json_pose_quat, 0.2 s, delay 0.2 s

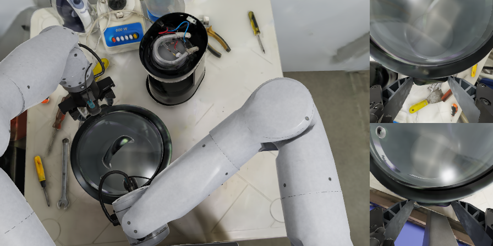R 182 109 197, 19 8 -98, 37 -93 0, 68. L 427 221 193, -20 -10 -97, -48 88 1, 65. Camera 95 10 1150, 29 -2 -96, -6 -100 0
{"right": {"position": [0.182, 0.109, 0.197], "rotation": [0.021, -0.976, -0.190, -0.104], "gripper": 0.068}, "left": {"position": [0.427, 0.221, 0.193], "rotation": [0.109, 0.248, -0.962, 0.025], "gripper": 0.065}}

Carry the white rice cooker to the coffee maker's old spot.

{"right": {"position": [0.199, 0.047, 0.197], "rotation": [0.028, -0.956, -0.275, -0.101], "gripper": 0.027}, "left": {"position": [0.419, 0.200, 0.193], "rotation": [0.106, 0.336, -0.935, 0.038], "gripper": 0.024}}
